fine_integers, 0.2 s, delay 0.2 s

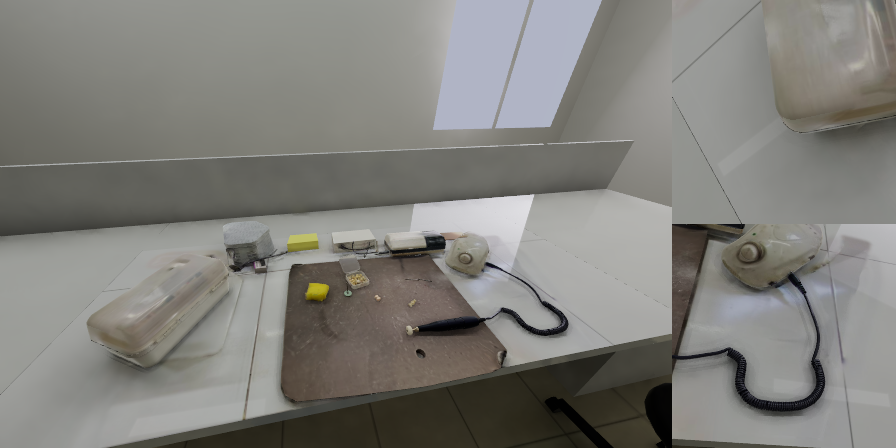R 362 -485 361, 83 2 -56, 19 -95 24, 68. L 372 481 364, 64 0 -76, -40 -85 -33, 68. Base. Head 0 29. Camera 138 1 524, 88 0 -48, 0 -100 -1
36246,-48464,36084,26320,4296,14101,6800,37166,48052,36432,-26860,7561,-9826,6800,0,0,0,0,4983

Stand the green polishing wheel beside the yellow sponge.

36248,-48463,36077,26314,4299,14090,6800,37168,48047,36432,-26860,7561,-9826,6800,2020,522,-86,0,4983
